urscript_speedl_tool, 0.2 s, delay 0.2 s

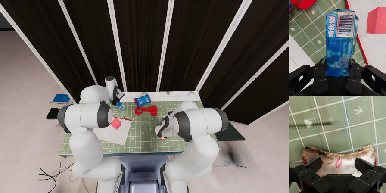R 214 1065 428, -1 100 1, -20 1 -98, 75. L -257 931 660, 0 100 0, -56 0 -83, 39. Camera 1080, 1 78 63, 100 -2 0

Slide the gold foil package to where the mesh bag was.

speedl(in_tool([-0.117, 0.003, 0.002, 0.01, 0.02, 0.09]), a=5) # right
rq_move(30) # right
speedl(in_tool([0.000, 0.000, 0.000, 0.00, 0.00, 0.00]), a=5) # left
rq_move(138) # left
